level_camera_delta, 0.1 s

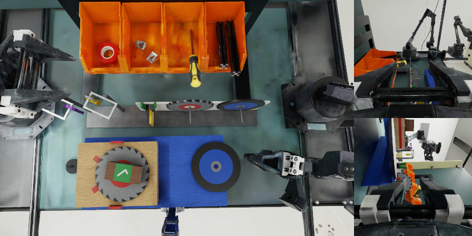R 213 558 -18, -98 -15 14, 14 -99 -6, 27. L -194 353 135, 100 -4 -2, -2 -3 -100, 61. Camera 682, 2 99 16, 100 -2 0

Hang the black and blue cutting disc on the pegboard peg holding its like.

R506514511501462491499 L500500500500500500500
